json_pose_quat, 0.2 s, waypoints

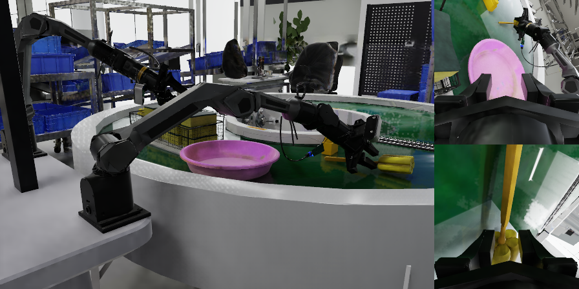R 662 -518 33, 73 -36 -58, 68 29 68, 28. L 354 -69 185, 46 -78 -43, -33 -60 73, 40. Camera -315 -960 327, 65 72 -25, 74 -67 0
{"right": {"position": [0.662, -0.518, 0.033], "rotation": [0.444, 0.585, 0.668, 0.118], "gripper": 0.028}, "left": {"position": [0.354, -0.069, 0.185], "rotation": [0.447, 0.844, -0.038, 0.294], "gripper": 0.040}}

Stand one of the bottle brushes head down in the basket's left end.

{"right": {"position": [0.661, -0.519, 0.030], "rotation": [0.442, 0.586, 0.669, 0.115], "gripper": 0.027}}
